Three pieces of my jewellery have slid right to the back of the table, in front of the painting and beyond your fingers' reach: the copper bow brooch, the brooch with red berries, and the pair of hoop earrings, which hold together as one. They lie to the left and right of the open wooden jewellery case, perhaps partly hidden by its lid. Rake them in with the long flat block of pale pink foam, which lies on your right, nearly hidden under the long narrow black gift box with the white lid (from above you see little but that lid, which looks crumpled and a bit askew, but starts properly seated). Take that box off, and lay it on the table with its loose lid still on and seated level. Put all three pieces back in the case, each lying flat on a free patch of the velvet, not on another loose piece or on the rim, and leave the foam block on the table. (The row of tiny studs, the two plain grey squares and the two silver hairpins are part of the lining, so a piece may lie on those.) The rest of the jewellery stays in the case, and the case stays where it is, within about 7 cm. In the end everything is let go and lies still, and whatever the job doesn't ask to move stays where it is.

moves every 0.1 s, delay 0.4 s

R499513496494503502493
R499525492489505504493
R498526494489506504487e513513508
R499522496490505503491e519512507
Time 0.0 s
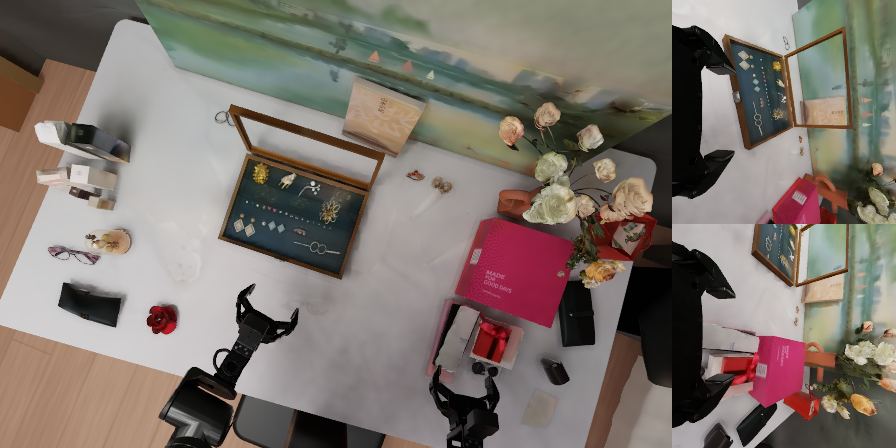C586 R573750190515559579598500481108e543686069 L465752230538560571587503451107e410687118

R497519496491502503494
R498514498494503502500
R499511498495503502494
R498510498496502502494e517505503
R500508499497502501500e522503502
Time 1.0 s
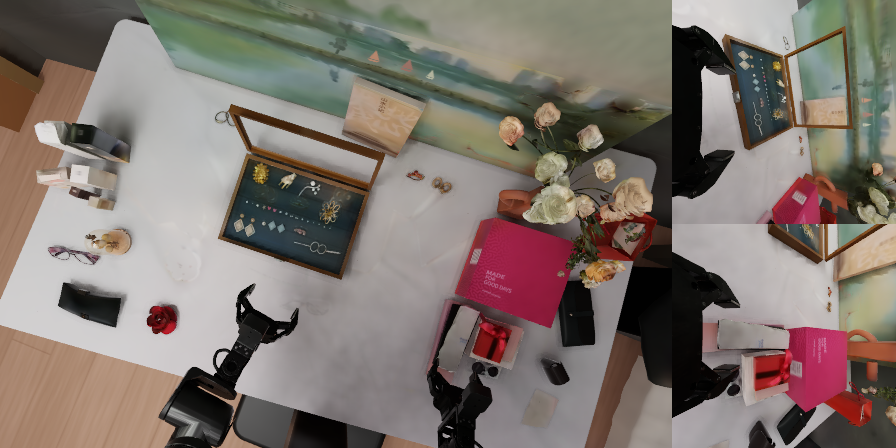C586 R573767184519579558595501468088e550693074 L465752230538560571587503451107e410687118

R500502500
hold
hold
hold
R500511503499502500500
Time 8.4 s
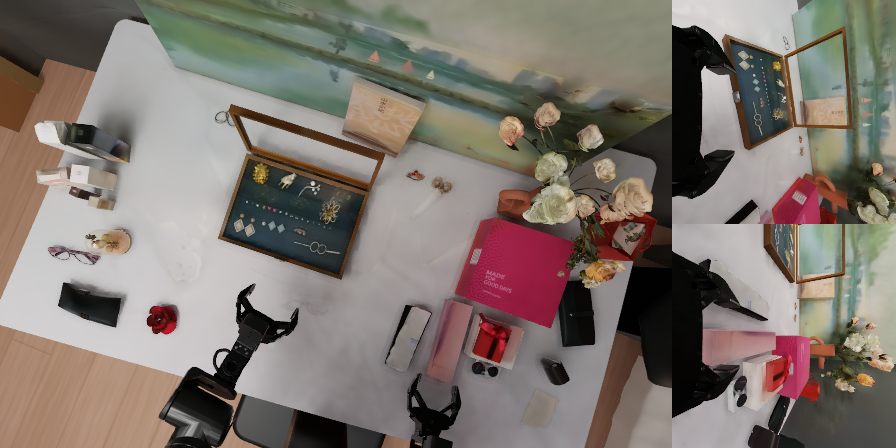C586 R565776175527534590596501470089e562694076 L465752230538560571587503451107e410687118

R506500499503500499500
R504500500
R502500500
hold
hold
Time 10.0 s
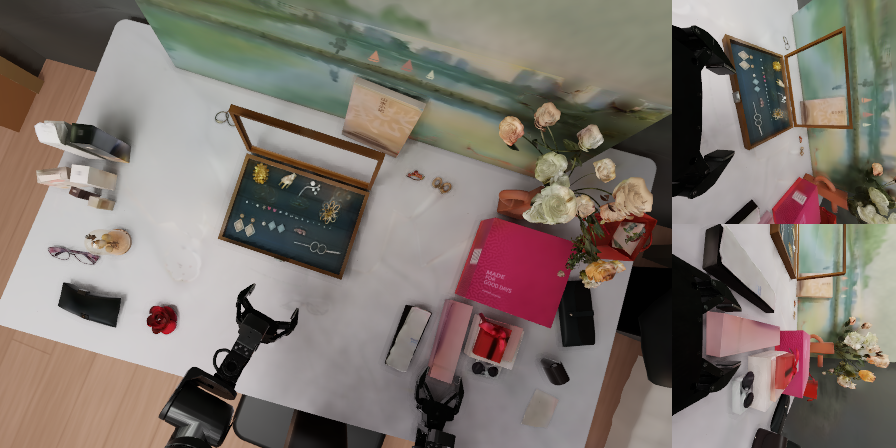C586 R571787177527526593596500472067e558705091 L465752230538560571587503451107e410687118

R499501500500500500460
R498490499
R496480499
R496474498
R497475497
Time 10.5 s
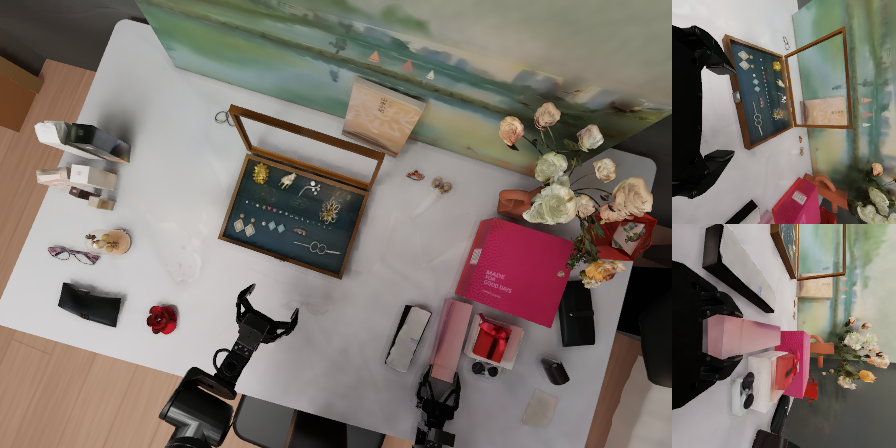C586 R571787177527525593596500472060e558705090 L465752230538560571587503451107e410687118

R499485497
R500495498
hold
hold
hold
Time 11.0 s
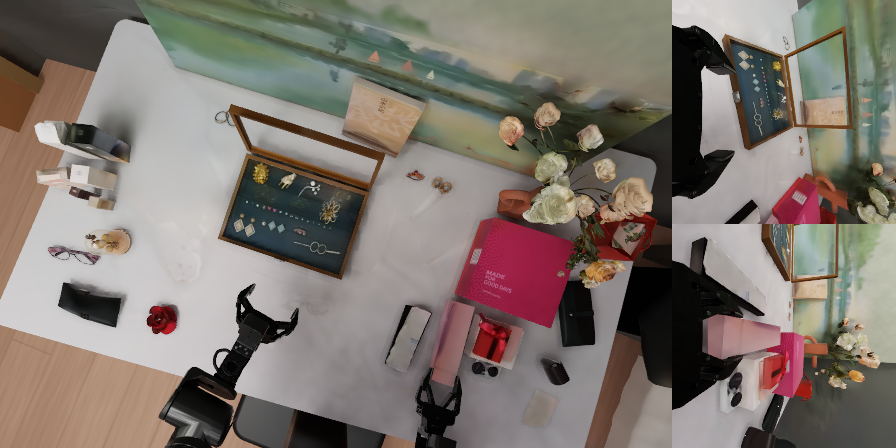C586 R569778177527526593596500472060e561700082 L465752230538560571587503451107e410687118

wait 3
R488494507498501501490
R476488514496501502490
R477488512497501502490
R477489511497501502490
R472488514496501503490
R468485517496502503490
R479491510497501502490
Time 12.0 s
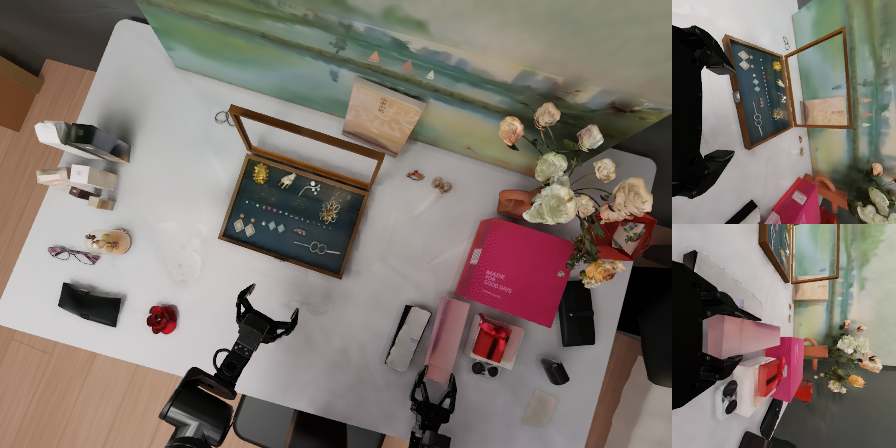C586 R565775180528529591596500471060e560697079 L465752230538560571587503451107e410687118

R484491516497501503490
R484490524495502503490
R481484531496502503490
R490487534496502503490
R499489537496502503490
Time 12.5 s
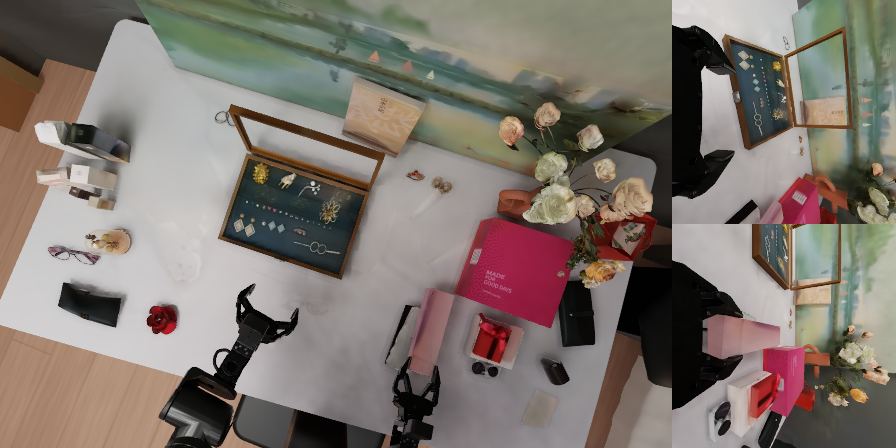C586 R553770186529537588595500469060e556695077 L465752230538560571587503451107e410687118

R504490539496502503490
R504492525e509511515
R505492525498501501490e512512517
R503495531496500502490
R506489540497501502490
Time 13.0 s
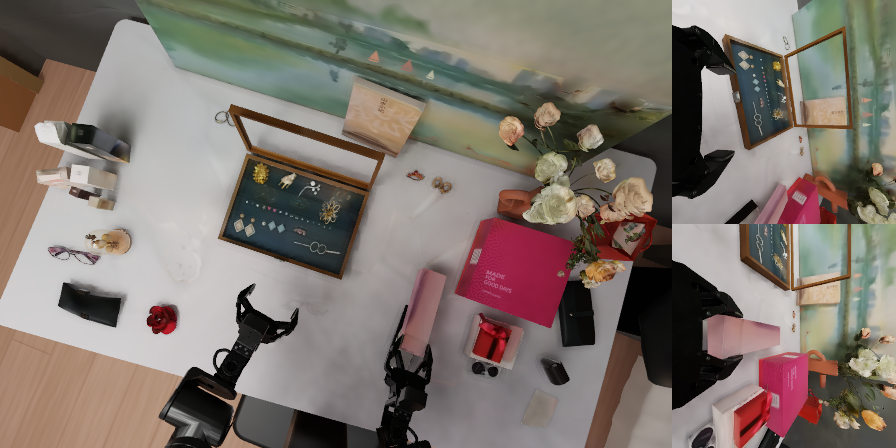C586 R549766203530549582594501465060e553700082 L465752230538560571587503451107e410687118

R505492525
R506491526499501502490e509512523
R505496531495501503490e510515531
R507489540496501502490
R504490527
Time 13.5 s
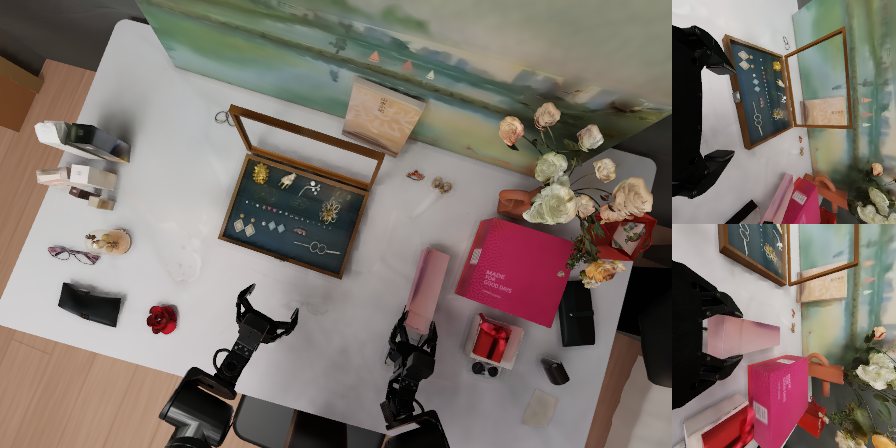C586 R551763215530554579593501464060e554706092 L465752230538560571587503451107e410687118

R506492526499501501490
R505495531496501502490e511510537
R508490539496502502490e514510546
R505492527
R504493526498500501490
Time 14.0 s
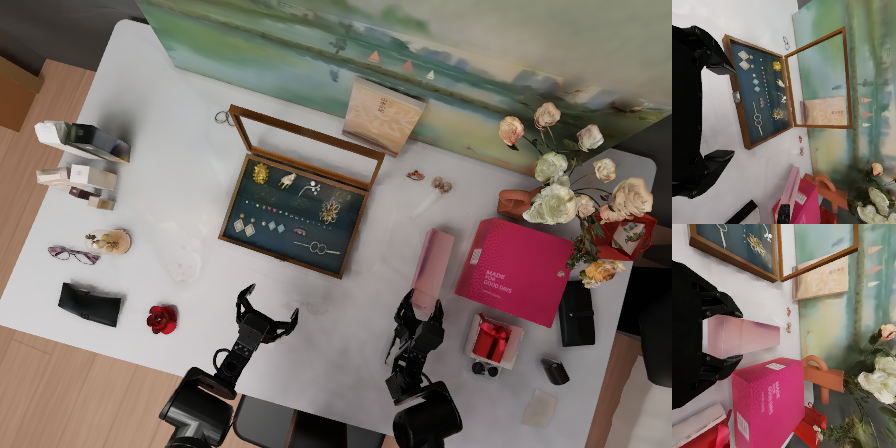C586 R553761228530561573592501462060e556712106 L465752230538560571587503451107e410687118

R505496530495501502490
R508490539496502502490e510501548
R505492526e518498532
R506492526498500501490
R504495531496500502490
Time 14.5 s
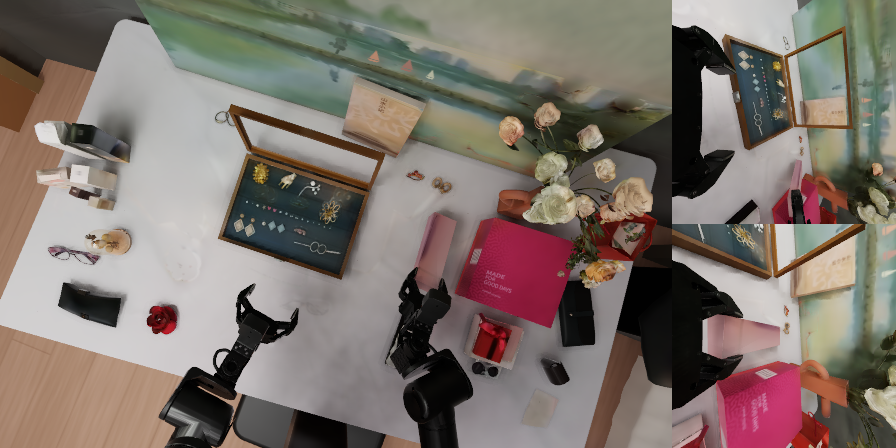C586 R555759241530567568592500460060e558715121 L465752230538560571587503451107e410687118

R507491539496501502490
R505493525e513492531
R505493525498501502490e517490531
R506495531495501501490
R506490538496501502490
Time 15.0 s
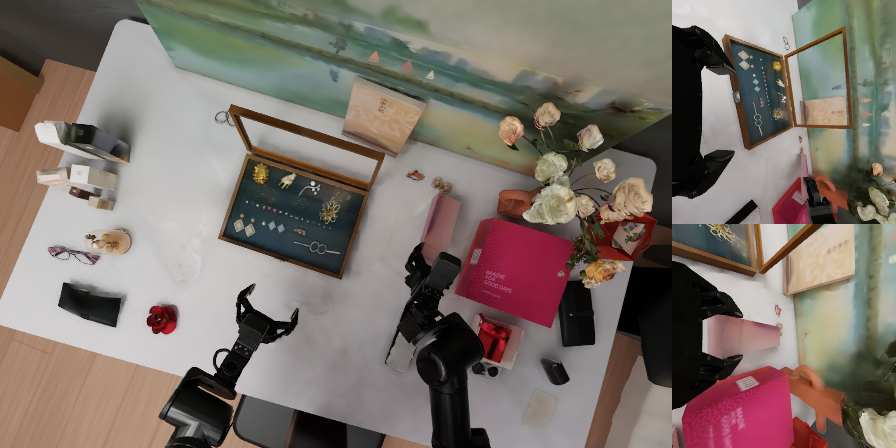C586 R558757258529573562591500458060e561714142 L465752230538560571587503451107e410687118

R503491525e509486529
R505498524497501502490e512483530
R506506530494500501490
R504500526496500501490
R502507516497500501490
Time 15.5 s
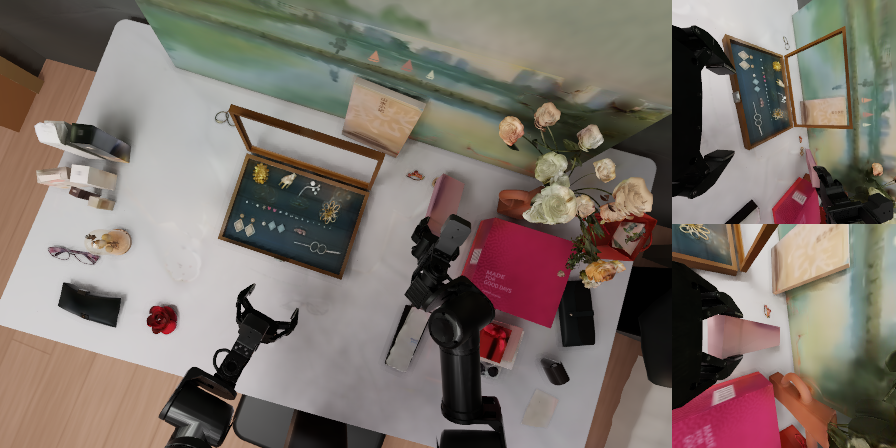C586 R561754270528577557590501456060e563709159 L465752230538560571587503451107e410687118

R503520511496500502490e508483520
R495515493497500501490e512496501
R490503477
R487503480
R486504478
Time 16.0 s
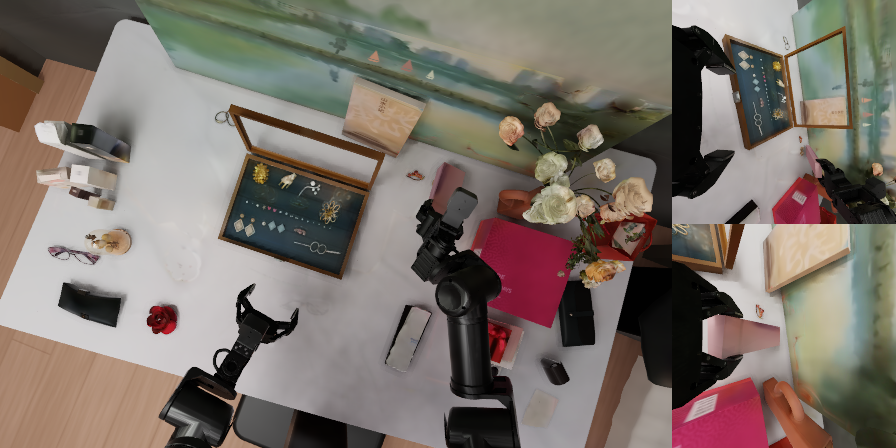C586 R562760280525583550589501454060e565702170 L465752230538560571587503451107e410687118

R484502472e509510477
R486504477e511506483
R487504476
R483502471
R485504477
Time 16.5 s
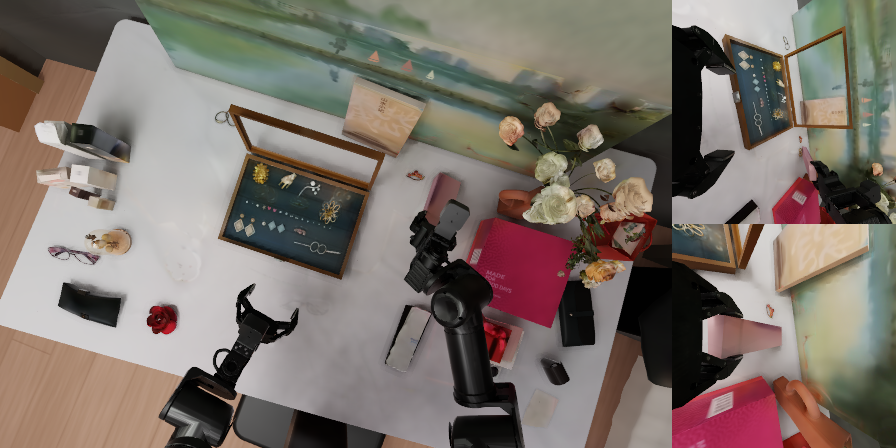C586 R558760270526583549589500454059e568705164 L465752230538560571587503451107e410687118

R485504476
R484501471e507505479
R485503476e508503484
R486503477
R483502471
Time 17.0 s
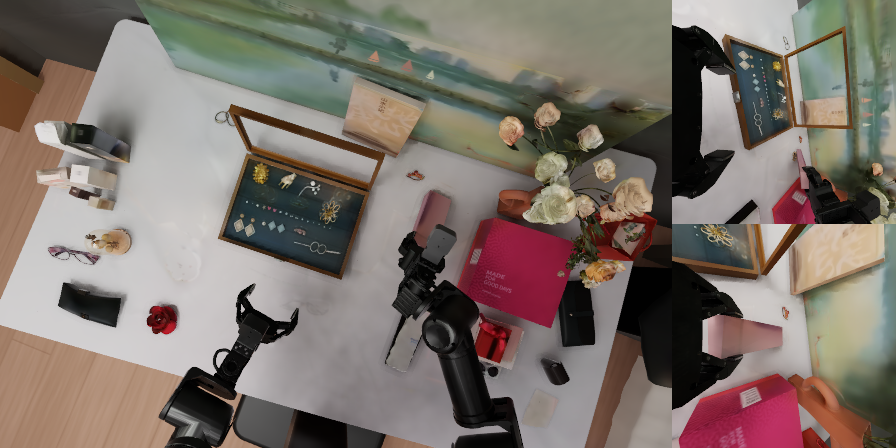C586 R553761259526583550589499454059e571708155 L465752230538560571587503451107e410687118

R485504476
R486504476
R485502471
R485503476
R485503476
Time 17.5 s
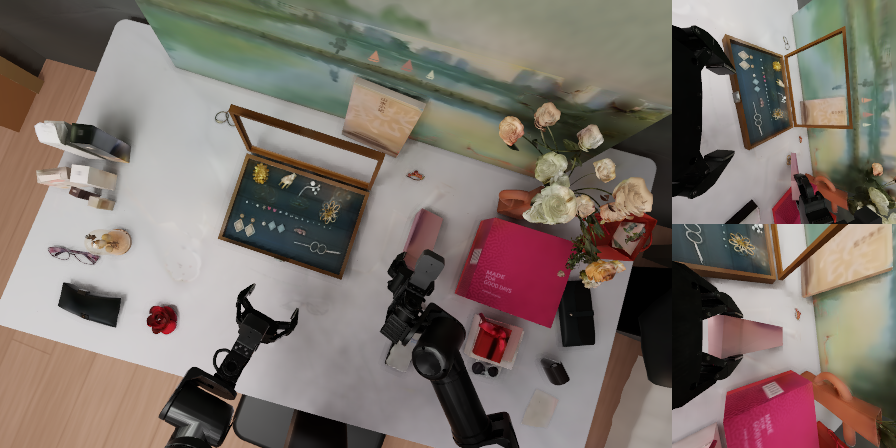C586 R546761245526583549589500454059e572711144 L465752230538560571587503451107e410687118

R484502471
R486503475
R486503475
R484502471
R485503476
